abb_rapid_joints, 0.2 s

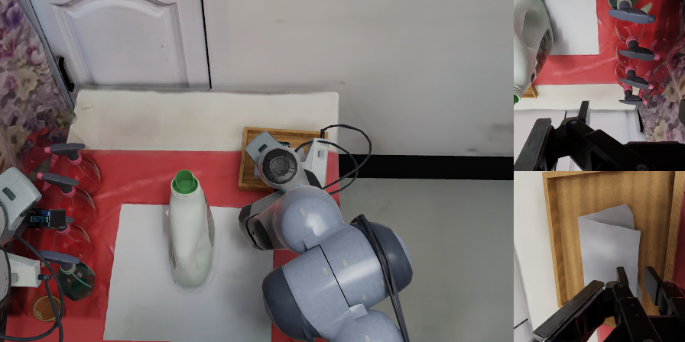R joints 46 35 -26 -118 -1 177 -59, 661 -85 66, 49 -3 -87, -87 3 -49, 25. L joints 4 -62 7 -159 1 126 8, 352 362 395, 48 -2 -88, -1 100 -3, 87. Camera -141 -60 1420, 51 2 -86, 5 -100 0
T_ROB_R: MoveAbsJ [45.6,34.8,-25.7,-118.5,-1.1,176.6,-59.2], vmax, fine, tool0;
T_ROB_R: g_MoveTo 24.8;
T_ROB_L: MoveAbsJ [4.0,-61.9,7.1,-158.6,1.1,126.0,7.6], vmax, fine, tool0;
T_ROB_L: g_MoveTo 87.4;

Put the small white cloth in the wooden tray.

T_ROB_R: MoveAbsJ [31.6,26.3,-15.3,-107.1,2.6,148.0,-71.6], vmax, fine, tool0;
T_ROB_R: g_MoveTo 24.5;
T_ROB_L: g_MoveTo 88.0;
